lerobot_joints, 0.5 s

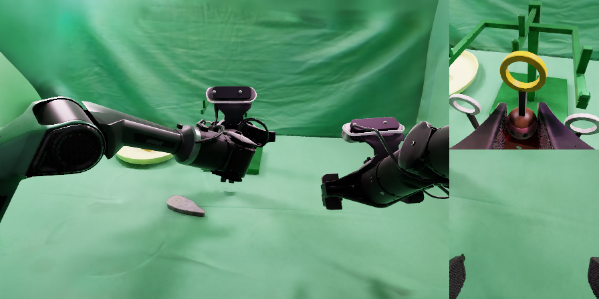R joints 8 70 -32 23 13 -27, 312 -229 128, 67 19 -72, 27 -96 0, 99. L joints -49 127 -94 -92 -58 65, 482 10 146, 92 20 -33, 20 -98 -3, 25. Camera -273 -99 511, 87 14 -47, 16 -99 0
{"right_j1.pos": 8.1, "right_j2.pos": 70.1, "right_j3.pos": -32.4, "right_j4.pos": 23.2, "right_j5.pos": 12.6, "right_j6.pos": -27.4, "right_grip.pos": 99, "left_j1.pos": -49.4, "left_j2.pos": 127.2, "left_j3.pos": -94.0, "left_j4.pos": -92.1, "left_j5.pos": -57.6, "left_j6.pos": 65.5, "left_grip.pos": 25}

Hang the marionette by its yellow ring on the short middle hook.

{"right_j1.pos": 8.1, "right_j2.pos": 70.1, "right_j3.pos": -32.4, "right_j4.pos": 23.2, "right_j5.pos": 12.6, "right_j6.pos": -27.4, "right_grip.pos": 100, "left_j1.pos": -48.6, "left_j2.pos": 127.4, "left_j3.pos": -94.1, "left_j4.pos": -91.4, "left_j5.pos": -57.2, "left_j6.pos": 65.7, "left_grip.pos": 14}
